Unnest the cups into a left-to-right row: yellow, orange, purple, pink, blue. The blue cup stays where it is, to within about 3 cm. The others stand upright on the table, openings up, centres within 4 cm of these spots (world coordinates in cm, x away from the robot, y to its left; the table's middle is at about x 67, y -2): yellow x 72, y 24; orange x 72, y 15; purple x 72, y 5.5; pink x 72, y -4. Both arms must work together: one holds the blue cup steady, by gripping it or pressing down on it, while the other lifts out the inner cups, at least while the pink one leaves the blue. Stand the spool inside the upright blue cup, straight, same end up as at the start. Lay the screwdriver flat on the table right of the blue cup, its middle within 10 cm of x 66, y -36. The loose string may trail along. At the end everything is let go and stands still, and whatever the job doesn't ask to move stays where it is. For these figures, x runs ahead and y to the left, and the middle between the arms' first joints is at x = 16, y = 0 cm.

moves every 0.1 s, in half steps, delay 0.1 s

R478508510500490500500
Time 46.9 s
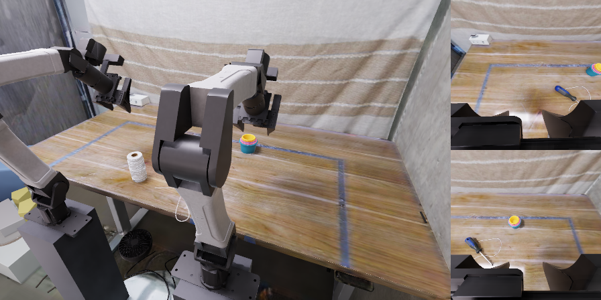C532 R525588411524568569594500466074 L408587454525569568594500467074

R458514523500480500500
R437526533498468500500
R423538536494460500500
R431548529490464502500
R429562528488464502500
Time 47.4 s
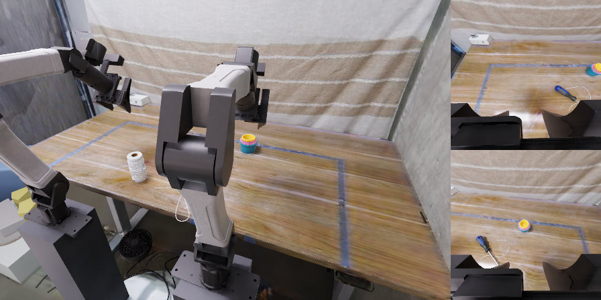C532 R516586417515564575598500480074 L408587454525569568594500467074

R427568530486462502500
R430570523486464502500
R426576524484462502500
R425576526484460500500
R428574522484462500500
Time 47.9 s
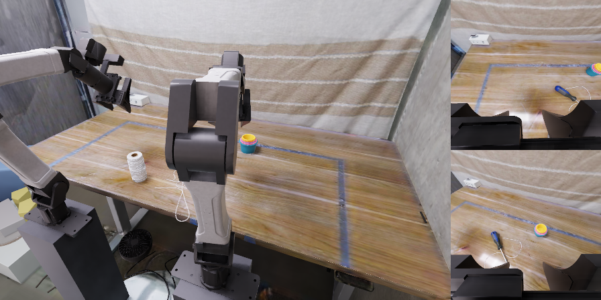C532 R503589425499563577600499502074 L408587454525569568594500467074

R428572522484462500500
R425566526486460500500
R430560523488462500500
R433550527490458500500
R435538531496454500500
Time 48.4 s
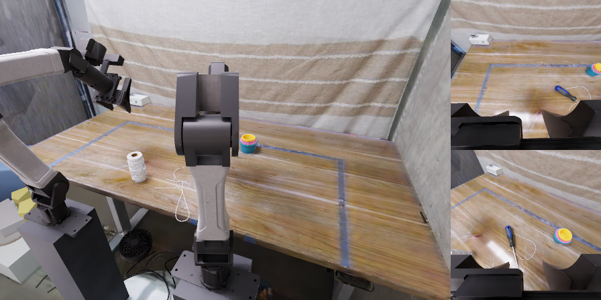C532 R489599430481568571597500526074 L408587454525569568594500467074

R437534531496446500500
R440538523496444500500
R439550527496458500500
R433562529494472500500
R431568533494484500500
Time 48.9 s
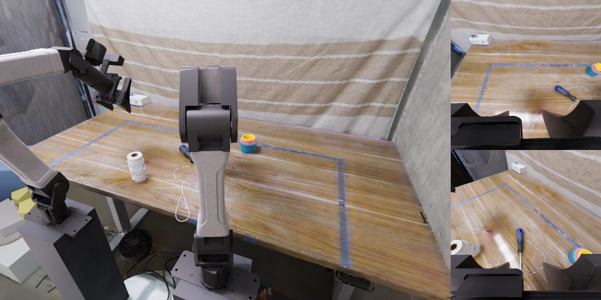C532 R479603438463567564586499550074 L408587454525569568594500467074

R449560525492492500500
R468558521492498500500
R480554520492502500500
R484556520492502498500
R484558514490502498500
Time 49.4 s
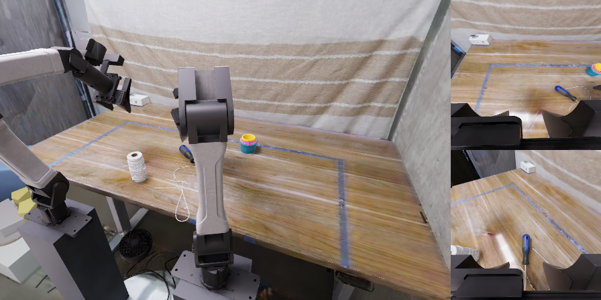C532 R470610443459566562583499556074 L408587454525569568594500467074

R486552512492502498500
R490546510492502500500
R492544506492502500500
R490544506492502500500
R490546504490502498500
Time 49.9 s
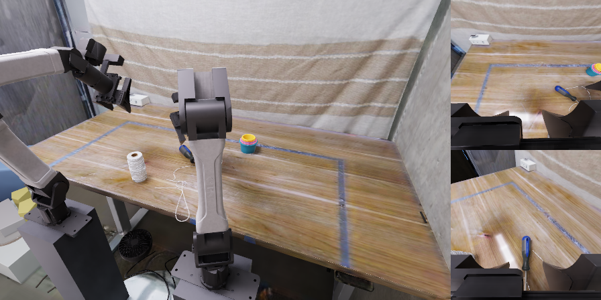C532 R468614446459566562583499556074 L408587454525569568594500467074

R490548502490502498500
R492544502490502498500
R496536502492502498500
R496532500492502500500
R496530500492502500500
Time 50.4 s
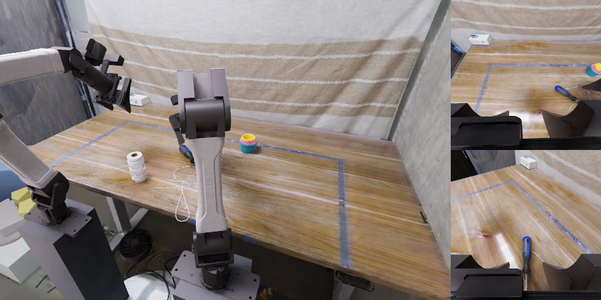C532 R467617447459567562583499556074 L408587454525569568594500467074

R496530498492502500500
R498530498492502498500
R498530498492502498500
R498530498492502498500
R496530498492502500500
R496530498492502500500
R496530498492500500500
R496530498492500498500
R496530498492500498500
R496530498492500498500
R496532496492500498500
R496532496492500498500
R498528496494500498500
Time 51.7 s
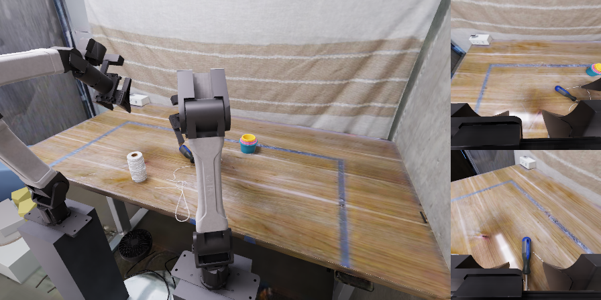C532 R467617447459567562583500556074 L408587454525569568594500467074

R500522496
R500522496
R500522496
R500522496
R500522496
R500522496
R500520496
R500516496
R500510496
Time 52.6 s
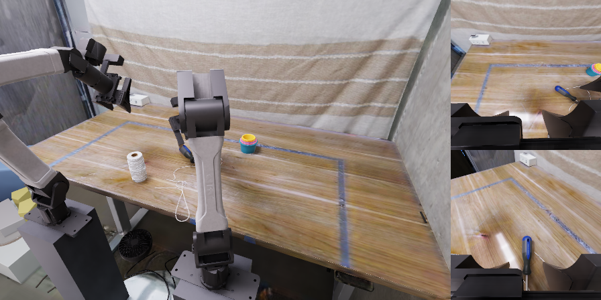C532 R467619447459568561583500556074 L408587454525569568594500467074

R500508496
R500508496
R496522504498502500500
R490538514
R486554520496504500500
R486560520494504500500
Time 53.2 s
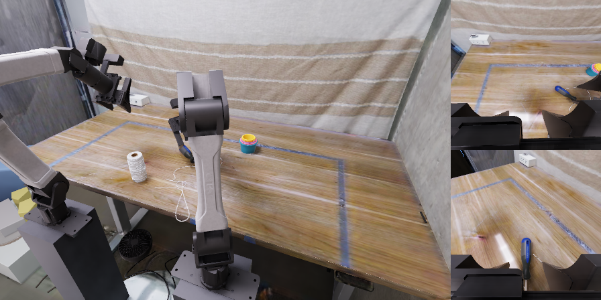C532 R466622449460568562583499555074 L408587454525569568594500467074

R488550520494504500500
R494526516
R494512518
R492502522504504502500
R492506522504504502500
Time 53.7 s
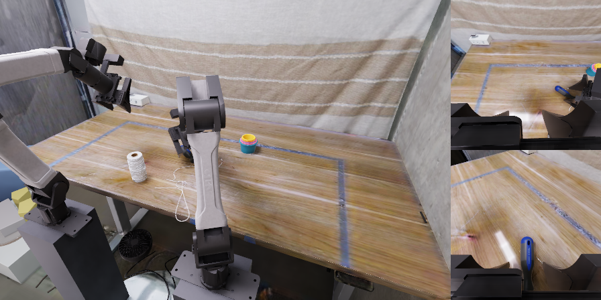C532 R464632452461570559584501554074 L408587454525569568594500467074

R492512516
R494512514
R494510516
R494506518
R494504516
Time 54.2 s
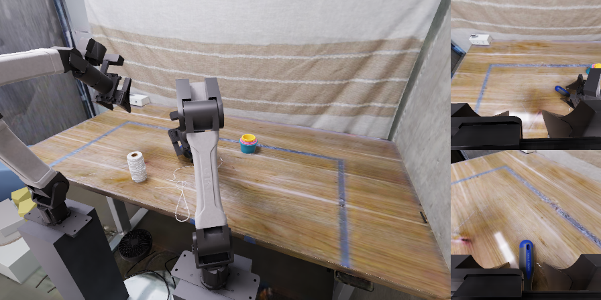C532 R463635454461570560584500554074 L408587454525569568594500467074

R496500512
R496496508
R498496508
R498496508
R498496508
R498496506
R498494506
R498496506
R498496506
R498496506
R498496506
R498496506
R498496506
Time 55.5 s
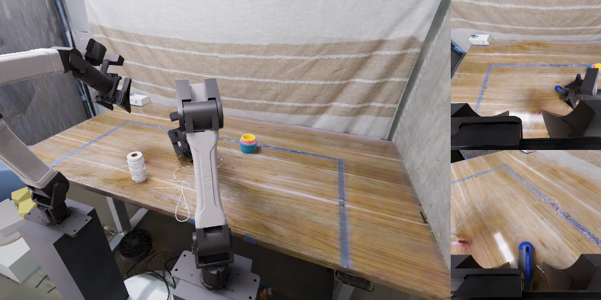C532 R462636455462570560585500553074 L408587454525569568594500467074

R498496504
R498498502
R500498502
hold
R500498502500502500460
R500500500500502500460
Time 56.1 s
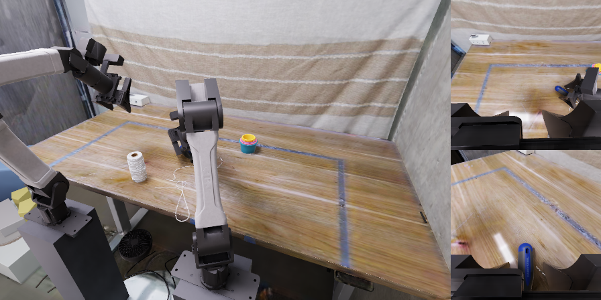C532 R462636456461569561585500553067 L408587454525569568594500467074

R500500500500502500460
R500500500500500500463
R500500500500500500471
R502500500500500500472
R502500500500500500472
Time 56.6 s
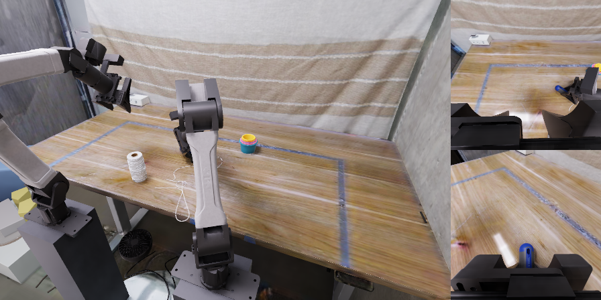C532 R462636456462569561585500553029 L408587454525569568594500467074

hold
R500482504504500502490
R500462508506500502490
R498434514510500502490
R498404518514500504490
R498378516516500504490
R498356508514500504490
R508340506516500504490
R518332508520500504490
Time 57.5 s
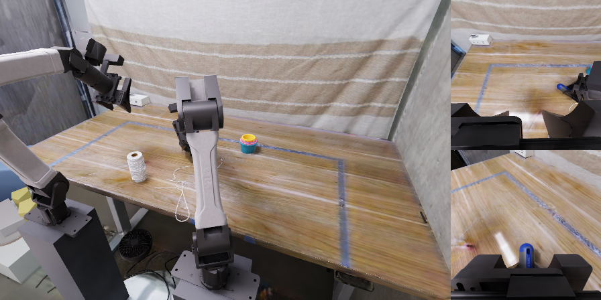C532 R462627456462571560585501552029 L408587454525569568594500467074

R544360505518502504490
R568390501514506504490
R572420498512506502490
R580440494510506500490
R578446492510504502490
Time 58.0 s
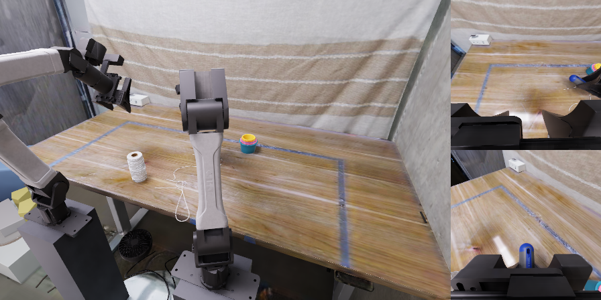C532 R471612458465569564588500548029 L408587454525569568594500467074

R584448490510504502490
R568450489512502502490
R568456485510502500490
R568462481508500500490
R580468478506502500490
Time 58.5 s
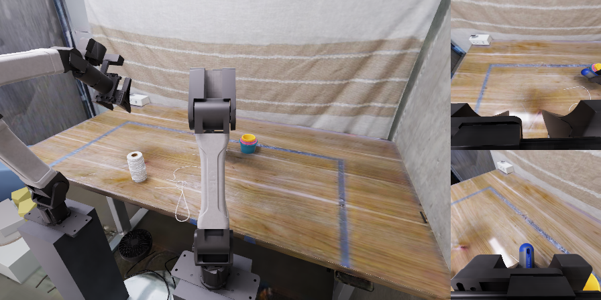C532 R486610459469567567591500542029 L408587454525569568594500467074

R568470479
R568470479506502500490
R568470481506500500490
R578470480506502500490
R564470485506500500490
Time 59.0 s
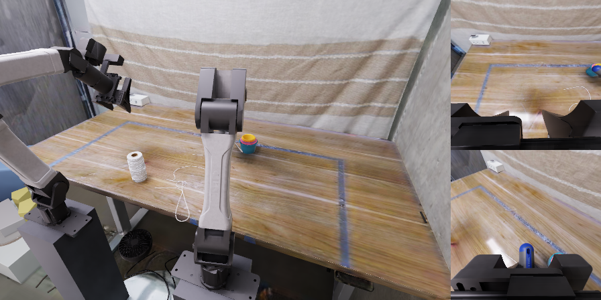C532 R501610457472568568593500537029 L408587454525569568594500467074

R566468489508502500490
R568468493508500500490
R580468494508502500490
R568474497508502498490
R568486497504502498490
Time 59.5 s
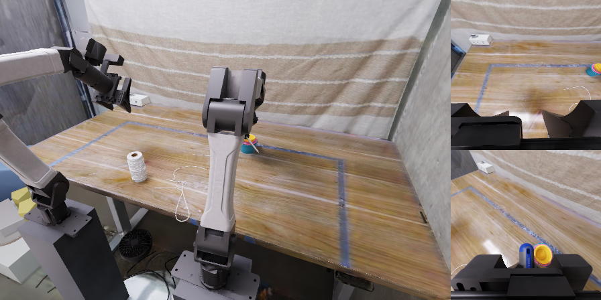C532 R517608455477567571595500531029 L408587454525569568594500467074

R568496495500500500490
R580496494502502500490
R568492495
R570490495504502500490
R570490495502500500490
